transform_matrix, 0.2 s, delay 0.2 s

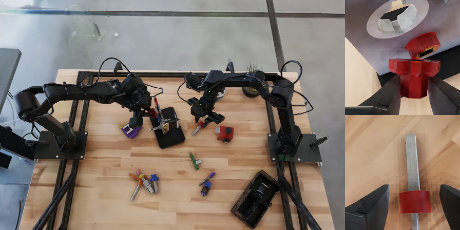R 107 -107 30, -48 18 -86, 67 70 -23, 41. L 132 121 83, -4 -61 -79, -100 5 1, 20. Camera -300 14 1030, 41 1 -91, 1 -100 0
right matrix: -0.562 0.673 -0.481 0.107 0.688 0.703 0.181 -0.107 0.460 -0.229 -0.858 0.030; gripper: 0.041
left matrix: -0.033 -0.999 -0.036 0.132 -0.792 0.049 -0.608 0.121 0.609 0.009 -0.793 0.083; gripper: 0.020

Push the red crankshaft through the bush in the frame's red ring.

right matrix: -0.562 0.673 -0.480 0.109 0.688 0.703 0.181 -0.108 0.460 -0.228 -0.858 0.034; gripper: 0.042
left matrix: -0.034 -0.999 -0.036 0.132 -0.793 0.049 -0.608 0.121 0.609 0.008 -0.793 0.082; gripper: 0.000
